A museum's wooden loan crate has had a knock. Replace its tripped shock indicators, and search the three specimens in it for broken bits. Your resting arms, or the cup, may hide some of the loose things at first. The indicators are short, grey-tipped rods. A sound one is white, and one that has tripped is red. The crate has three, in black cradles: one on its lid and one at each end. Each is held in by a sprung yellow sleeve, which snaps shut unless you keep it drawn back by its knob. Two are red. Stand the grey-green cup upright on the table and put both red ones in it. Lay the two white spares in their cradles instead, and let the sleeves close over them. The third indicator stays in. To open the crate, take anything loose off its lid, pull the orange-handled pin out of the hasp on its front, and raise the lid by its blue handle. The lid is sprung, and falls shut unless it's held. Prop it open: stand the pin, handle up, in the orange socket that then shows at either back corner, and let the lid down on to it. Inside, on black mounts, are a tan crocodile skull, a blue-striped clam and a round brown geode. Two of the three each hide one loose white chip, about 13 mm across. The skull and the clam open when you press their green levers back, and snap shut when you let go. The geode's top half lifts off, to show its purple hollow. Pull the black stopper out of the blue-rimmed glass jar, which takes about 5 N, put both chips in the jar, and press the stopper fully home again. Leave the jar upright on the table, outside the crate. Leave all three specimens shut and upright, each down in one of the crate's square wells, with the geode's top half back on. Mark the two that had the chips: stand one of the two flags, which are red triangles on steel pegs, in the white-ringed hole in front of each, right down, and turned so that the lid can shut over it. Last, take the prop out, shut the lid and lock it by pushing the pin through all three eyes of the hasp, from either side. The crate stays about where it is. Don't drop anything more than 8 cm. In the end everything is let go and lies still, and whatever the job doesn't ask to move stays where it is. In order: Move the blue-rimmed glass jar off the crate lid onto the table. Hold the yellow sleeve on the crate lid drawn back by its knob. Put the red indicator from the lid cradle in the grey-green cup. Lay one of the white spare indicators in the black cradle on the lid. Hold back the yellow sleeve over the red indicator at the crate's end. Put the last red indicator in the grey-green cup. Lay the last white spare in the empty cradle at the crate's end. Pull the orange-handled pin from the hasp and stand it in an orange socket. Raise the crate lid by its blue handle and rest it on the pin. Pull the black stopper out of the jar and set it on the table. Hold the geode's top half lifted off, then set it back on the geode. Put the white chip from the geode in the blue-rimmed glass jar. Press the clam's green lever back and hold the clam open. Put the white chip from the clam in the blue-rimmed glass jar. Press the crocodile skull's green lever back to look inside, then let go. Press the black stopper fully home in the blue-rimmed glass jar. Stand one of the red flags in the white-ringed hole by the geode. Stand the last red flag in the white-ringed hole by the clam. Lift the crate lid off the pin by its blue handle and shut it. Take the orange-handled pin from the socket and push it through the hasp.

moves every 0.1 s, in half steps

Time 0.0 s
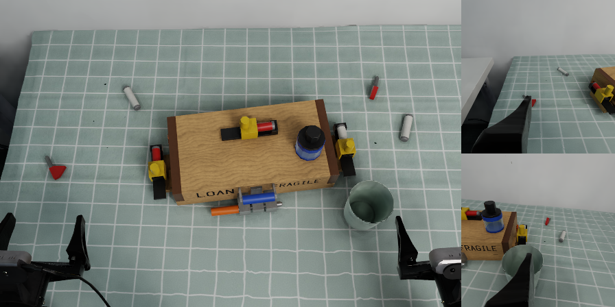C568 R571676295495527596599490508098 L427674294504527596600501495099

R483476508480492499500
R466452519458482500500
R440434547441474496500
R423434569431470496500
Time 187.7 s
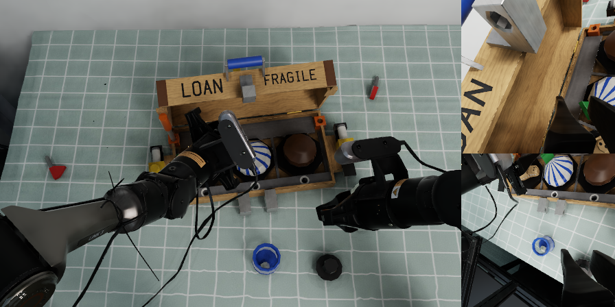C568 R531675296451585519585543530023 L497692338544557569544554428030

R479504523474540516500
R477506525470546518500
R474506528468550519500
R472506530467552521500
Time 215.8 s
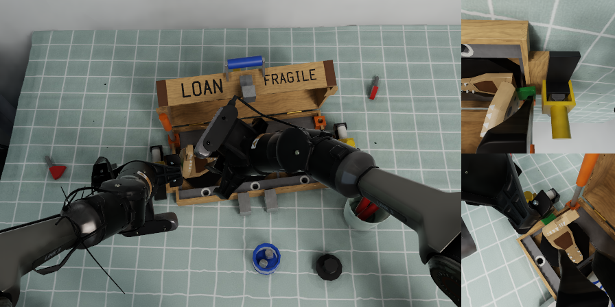C568 R488693324442577528544501590028 L455703326491582556401499486094

L497504505
L499502504
L499502504
L501502504
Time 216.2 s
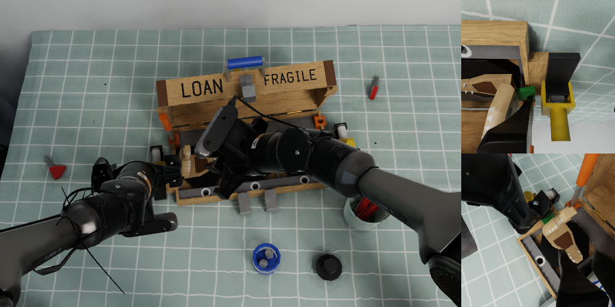C568 R488693324442577528544501590028 L455703326491582556401499486094

hold
hold
hold
hold
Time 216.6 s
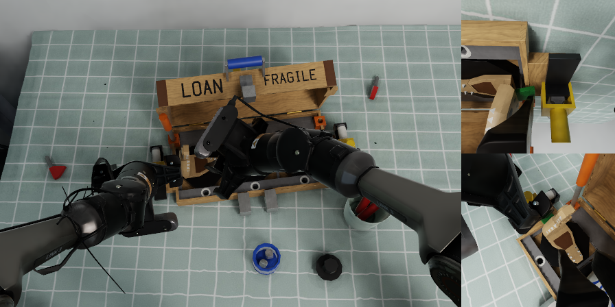C568 R488693324442577528544501590028 L455704326491582556401499486094

hold
hold
hold
R514484498 L507484505504500499500
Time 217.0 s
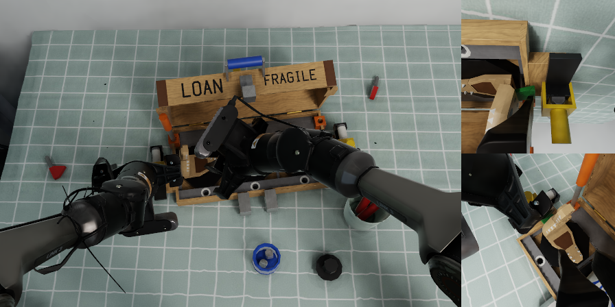C568 R488693324442577528544500590028 L455704326491582556401499486094

R529468494500502498500 L514468510506502499500
R550464465497494490507 L518462510
R564470435494486485507 L521458509
R577496400490474473500 L523468505502500502500
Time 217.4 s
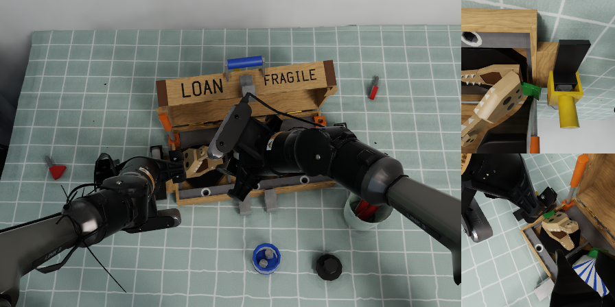C568 R495685319444578527541498591034 L457701327492582557401500486094

R584514381487466467500 L525478503
R596528380487466463500 L525470503
R605532384489468461500 L523462503502498500500
R612532392488470459500 L514448500
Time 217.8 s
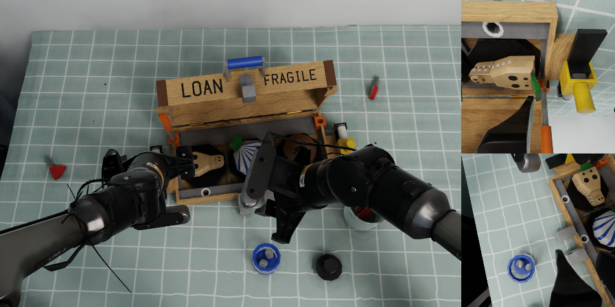C568 R511686301455588514523496597034 L460697328491582557401499486094

R617534395490470459500 L508432497
R622534402490474457500 L504434497
R626532406490476457500 L504444497
R610540422491480461500 L504462497
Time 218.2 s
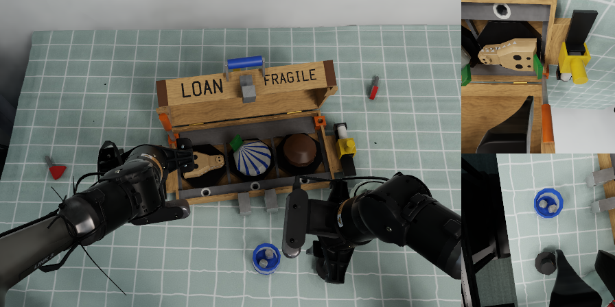C568 R530690286474596506508496600034 L461690328491582557401499485094

R594548434491484467500 L506472497
R557548460493490479500 L501488496500500498500
R527542478496496488500 L497500496498500498500
R509528489497498494500 L497498496
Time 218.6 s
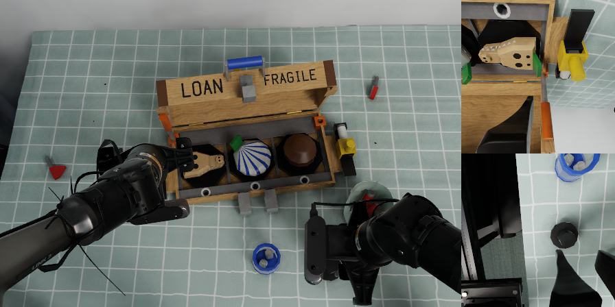C568 R539696280484599503503498600034 L460689328490582557401498485094

R503518495 L499496496
R502510498 L499496496
R502508498 L499496496
R502508498 L499496496
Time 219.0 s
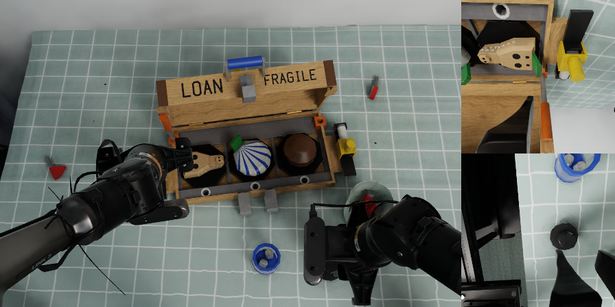C568 R539696280484599503503497600034 L460689328490582556401498485094

R502508498 L499496496
R502508498 L499496496
R502508498 L499496496
R502506498 L500496498
R502506498 L500496498
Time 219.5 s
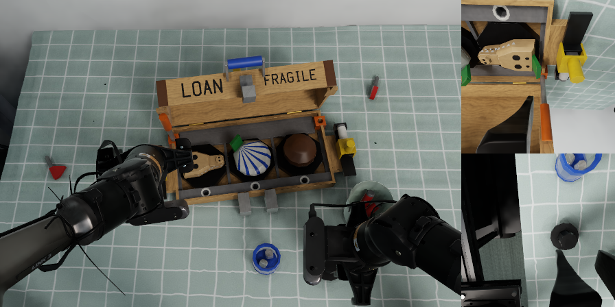C568 R539696280484599503502498600034 L460690327490582556401498485094

R502504498 L500494500
R502504498 L498494500
R502504498 L500494500
R502504498 L500494500
R502504498 L500494500
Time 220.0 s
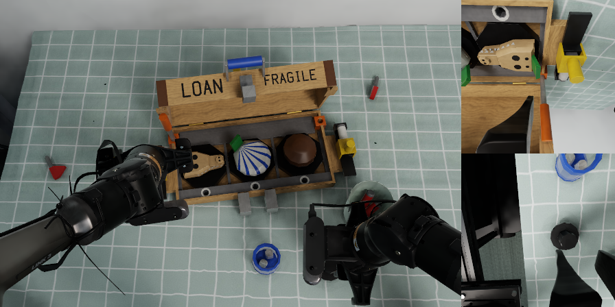C568 R539697280485599502502498600034 L460690327490582556401498485094

R502504498 L500494500
L500494500
L500494500
hold
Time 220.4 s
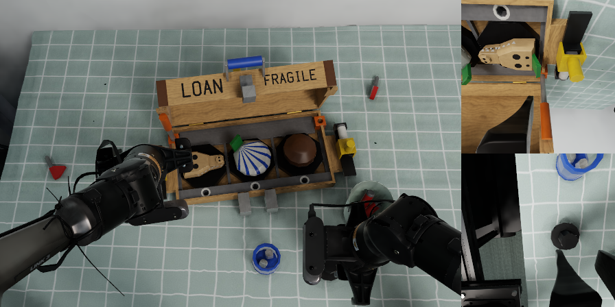C568 R539697280485599502502498600034 L460689327491582556401499485094

hold
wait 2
R498518498
R496536499498500502500
R496546499
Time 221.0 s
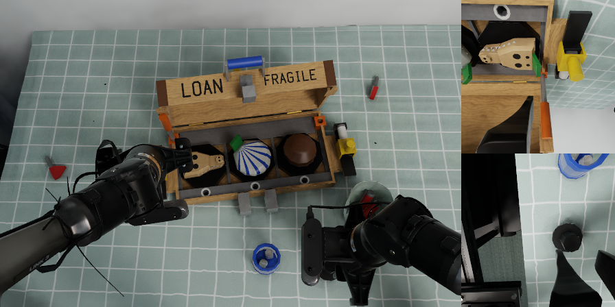C568 R539700280486599501502499600034 L460689327491582556401499485094

R494546501
R492538499
R490534499
R492526497
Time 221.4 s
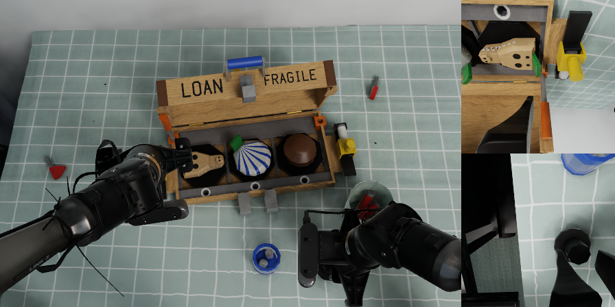C568 R538706280486599501502499600034 L460689327491582556401499485094

R492520497
R495512497501498504500
R497508496
R498504498
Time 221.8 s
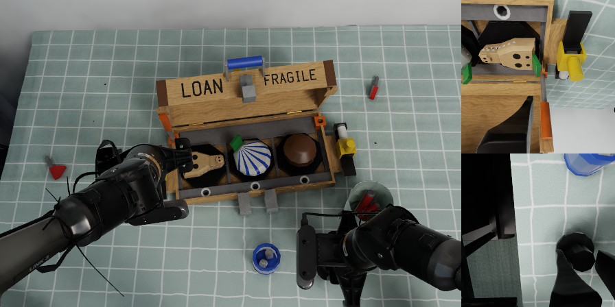C568 R538708280485599502501498600034 L460689327491582556401499485094

R498502500
R498500500498502502466
R498500500498504502466
R496500501498502502478
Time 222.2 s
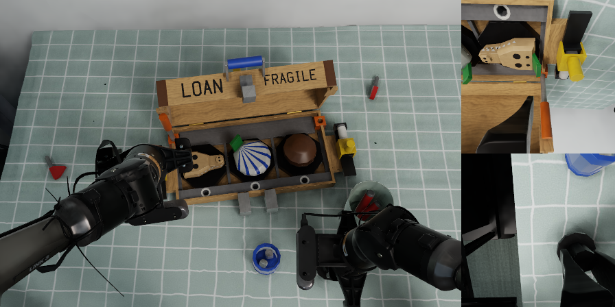C568 R538708280485599501500499600023 L460689327491582556401499485094

R496500501498504502478
R498500500498504502478
R498500500
hold
R498478498
R497456494
R464434505498510502490
R435422515498520500490
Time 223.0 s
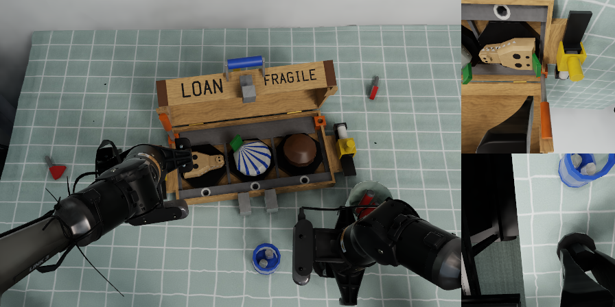C568 R534701281484599501504499600023 L460689327491582556401499485094

R402422520500528500490
R387430516500534498490
R394458507500534500490
R406478503500532502490
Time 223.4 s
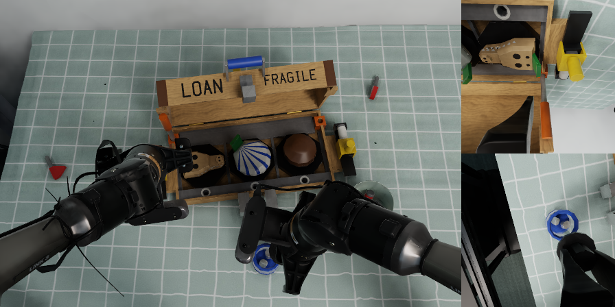C568 R515691284484599504522499598023 L460689327491582556401499485094

R443504500500520502490
R474518500502510500490
R492514503
R496506503
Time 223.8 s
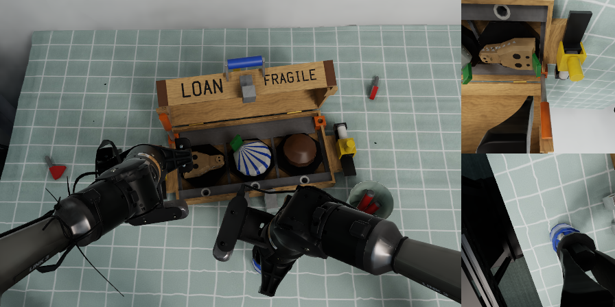C568 R510693283485599505528499596023 L460689327491582556401499485094

R501502504
R503502504
R503502504
R503502504
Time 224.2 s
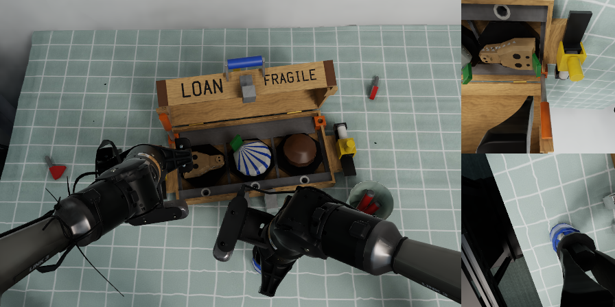C568 R511693283485599505528499596023 L460689327491582556401499485094

R501500504
R501500504
R501500504
R501500504
R501500504
R501500504
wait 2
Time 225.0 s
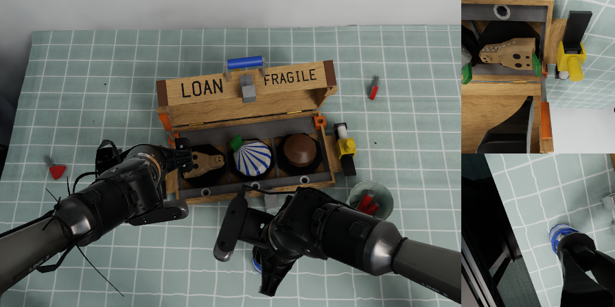C568 R510694284485599506528499596023 L460689327491582556401499485094

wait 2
R502502500498500500490
R502506498
R502510498498500498490
R499514496497500496490
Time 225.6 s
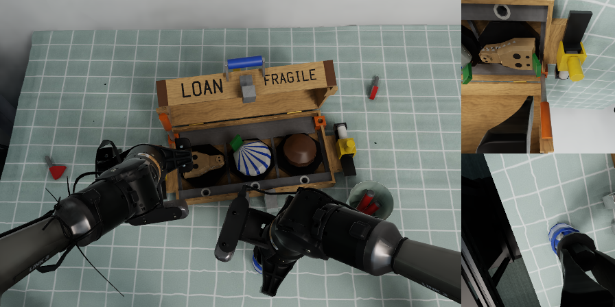C568 R511694284485599506528499596023 L460689327491582556401499485094

R499514496
R499514496497504496490
R500510498
R500508498
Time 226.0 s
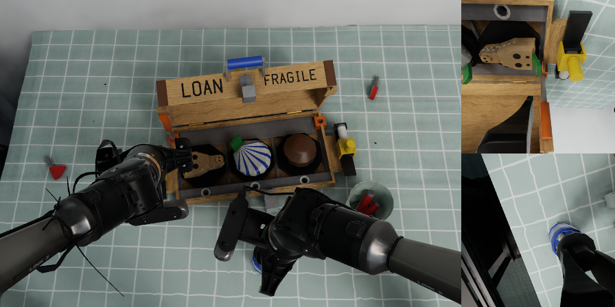C568 R511696284486599505529499596023 L460689327491582556401499485094

R500506498498498498490
R498506498
R500506498
R497504496
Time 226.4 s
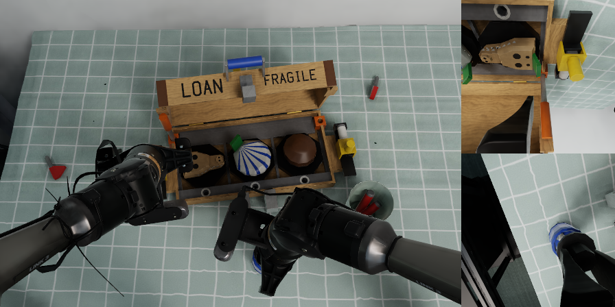C568 R511696284487599505529499596023 L460689327491582556401499485094

R497504496
R498504498
R498504498
R498504498
R498504498
R498504498
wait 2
R498502498
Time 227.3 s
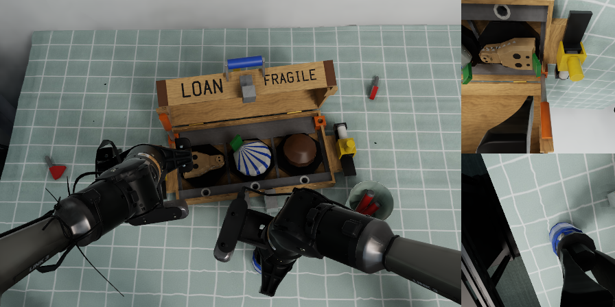C568 R511697284487599505528499596023 L460689327491582556401499485094

R498506498
R498510498
R500514498
R501514496
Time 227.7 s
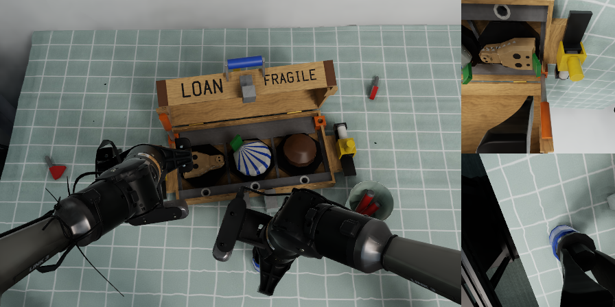C568 R511697284487599505528499596023 L460689327491582556401499485094

R501512496
R503510495
R501506496
R503506495
R504506497
R504506497
R503506495
R503506495
R503506495
R503506495
R504506497
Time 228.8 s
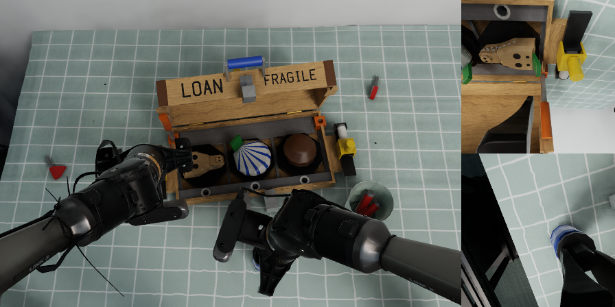C568 R511698284487599505528499596023 L460689327491582556401499485094

R504506497
R502506498
R502504498
R502504498
R502504498
R502504498
R502504498
R502504498
R502504498
R502504498
R502504500
R502510500
R502516500
R500520500
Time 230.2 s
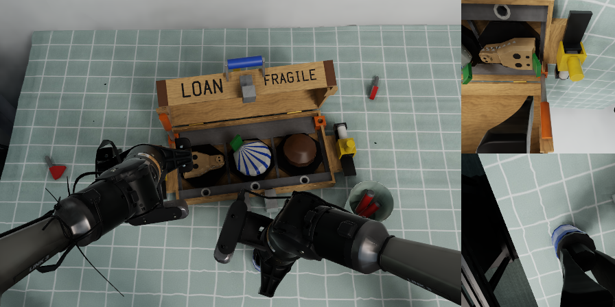C568 R511700284487599505528499596023 L460689327491582556401499485094

R500518500
R500512500
R500510500
R500510500
R500510500
R500510500
R500510500
R500510500
R500510500
R500510500
R500510500
R500510500
R500512500
R500510500
R500510500
R500510500
R500510500
R500510500
R500506500
R500500500
R500500500500500500514
R500500500500500500514
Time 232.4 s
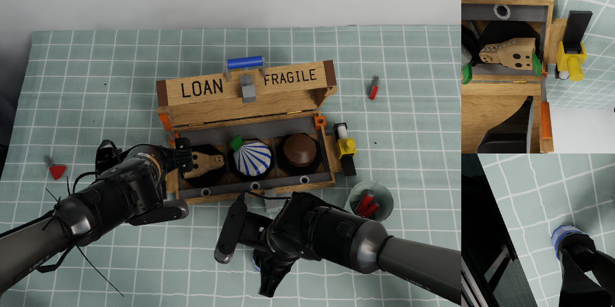C568 R511701284487599505528499596030 L460689327491582556401499485094

R500500500500500500511
R498496502
R496494503
R498494502
R498494502
R496494503
R500476502
R502460500
R506440499
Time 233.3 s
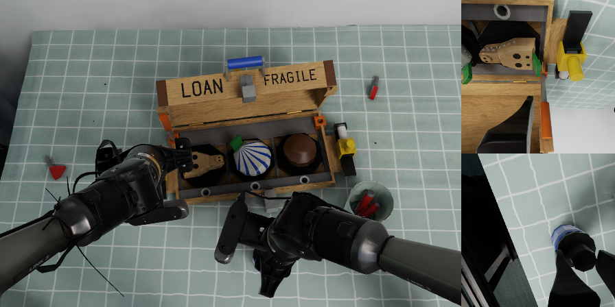C568 R511699284487599505528499596036 L460689327491582556401499485094

R508424499
R508432499
R508442499
R506462499
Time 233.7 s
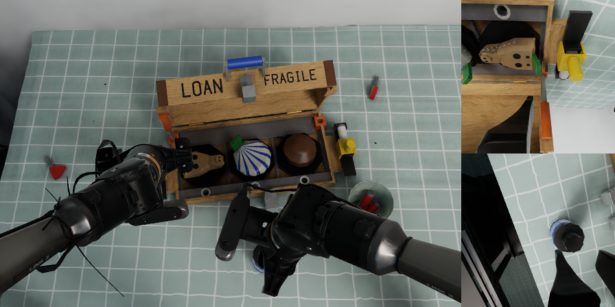C568 R512691283487599505528499596036 L460689327491582556401499485094

R504474501
R502482502
R500482502
R500482502
R500482502
R500484502
R501484504
R501482504
R500484502
R500484502
R500484502
R500484502
R500484502
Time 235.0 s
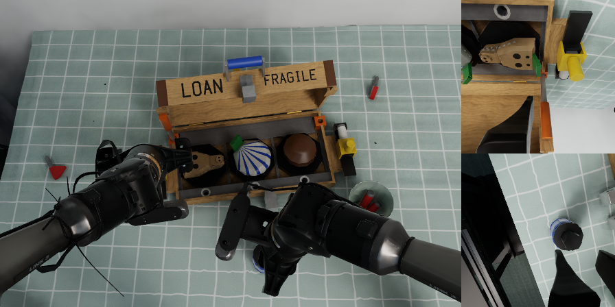C568 R512690283487599505528499596036 L460689327491582556401499485094

R501484504
R502486502
R502490502
R502494502
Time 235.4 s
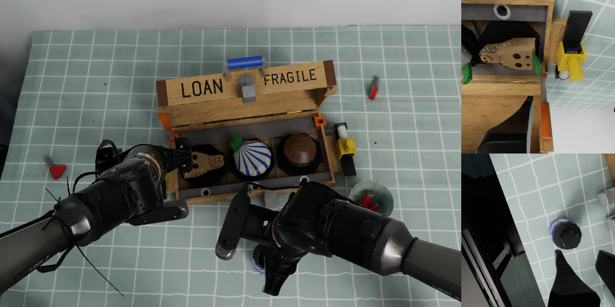C568 R512689283486599505528499596036 L460689327491582556401499485094

R500494502
R500494502
R500494502
R500496502
R502496502
R502496502
R502496500
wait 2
R515484532503516504500 L488486469500498498500
R527472563505534507500 L477470437499498496500
R547458590510550511500 L497488422490484471500
R559452603512560514500 L521518420479470448500
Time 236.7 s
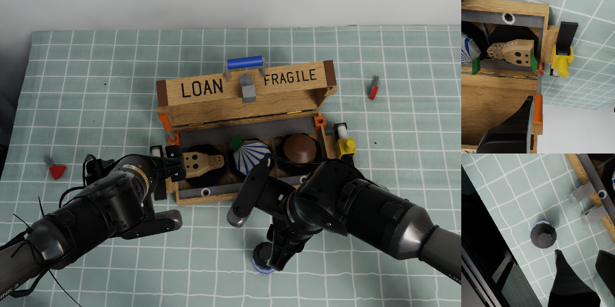C568 R517684293483598511546498589036 L459685320496583555402509480094

R569448607514564516500 L546532437472458431500
R578446610516564516500 L560532453473452421500
R589446603516564514500 L561518473477448420500
R596444596516564514500 L557510486479442420500
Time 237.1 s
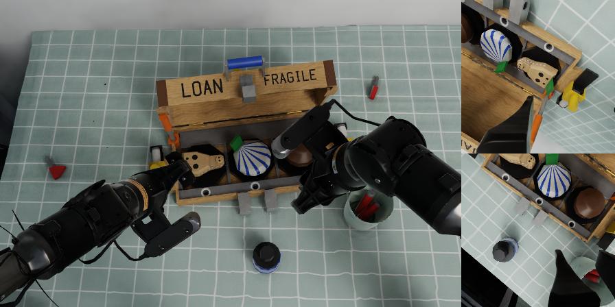C568 R530676310482595524576498565036 L468689312519587545422541453094

R601446585518562512500 L548498499483438424500
R603446574518560512500 L541492506483436424500
R587456557515548508500 L526488515484436430500
R569464543513536506500 L513488518485436433500
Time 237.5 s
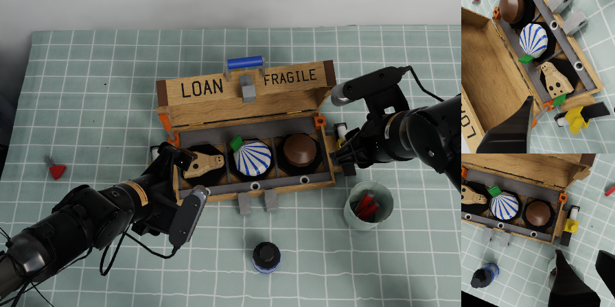C568 R545668321486592536592499538036 L474688313537580548465559428094

R540478527508520503500 L499492520483434438500
R518486516506510501500 L491496519480432440500
R507494507 L474478544491422435500
R504500501502502498500 L461460568502412429500
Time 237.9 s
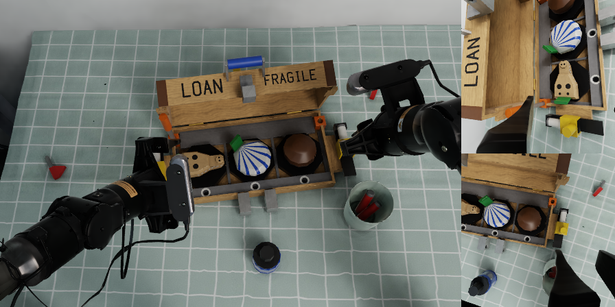C568 R548667322487591539595500532036 L473685318542570558516557419094

R504500501 L443462567505408433500
R504500501 L431474554499410437500
R504500501 L415490540496412444500
R504500501 L403498532495412446500
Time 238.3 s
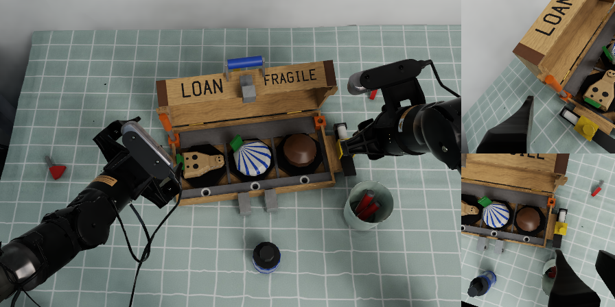C568 R548667322488591539595499532036 L464680327529557577570542442094

R504500501 L390504521497412450500
R504500501 L381508515497410452500
L371514500500408458495
L365518488500406460495
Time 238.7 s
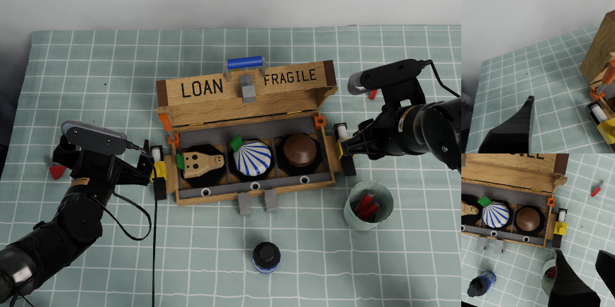C568 R549667323488591539595499532036 L446681330503554584597520484091

L360524469501406464491
L359528457499404466491
L371554445498412474491
L384576437497418480491
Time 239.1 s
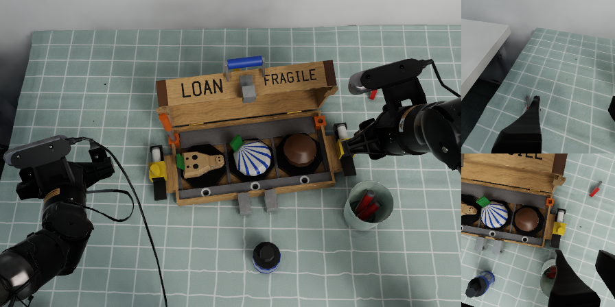C568 R549666323489591539595498532036 L425686324470556577594501535078

L420596461496446488491
L449604485497472496491
L474578504500492500491
L486550512502500502491
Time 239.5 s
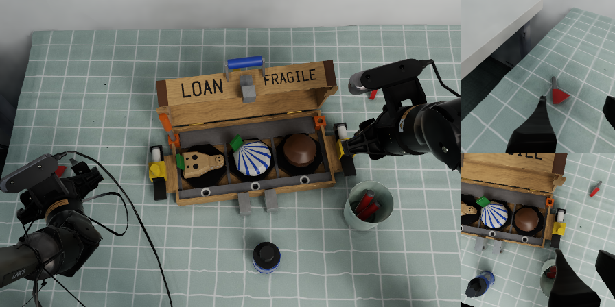C568 R549667323489591539595498532036 L417700322460559570586498551065

L489524508503502504491
L490512501501500504491
L491508495499500504491
L493508493499500504491
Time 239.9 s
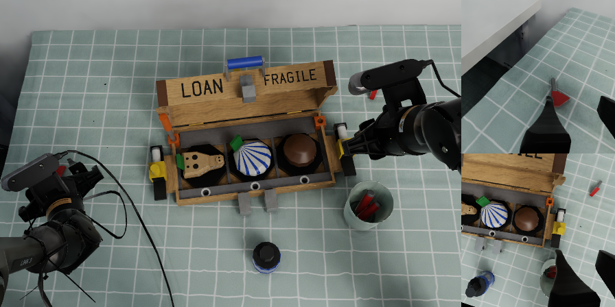C568 R549667323489591539595498532036 L417702323460558571586497551051

L493506493499500504491
L493506493499500504493
L493506493
L493506493
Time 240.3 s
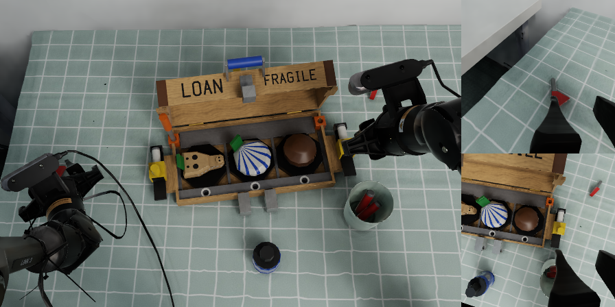C568 R549667323489591539595498532036 L417702323460558571586497551043

L493506493
L493508493
L495506495
L495504497
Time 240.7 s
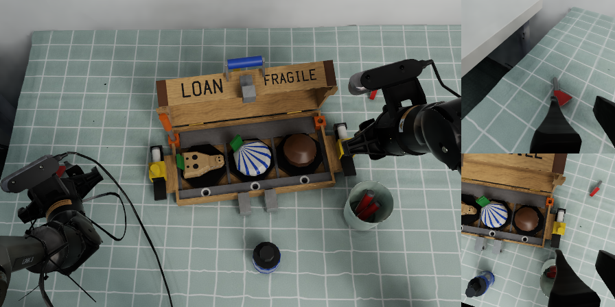C568 R549667323489591539595498532036 L416702323459558571586498551043

L497502496
L497502496
L497502496
L497502496
L498502498
L498502498
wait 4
L495518507
L490532516500502500500
L487538524
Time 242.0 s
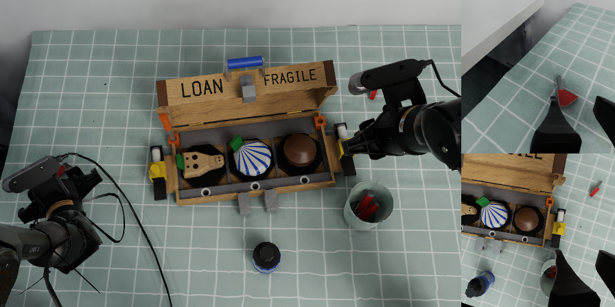C568 R549667323489591539595498532036 L414706323459558570586500551043

L490536528502504498500
L492530527
L494524529
L498514527506502497500
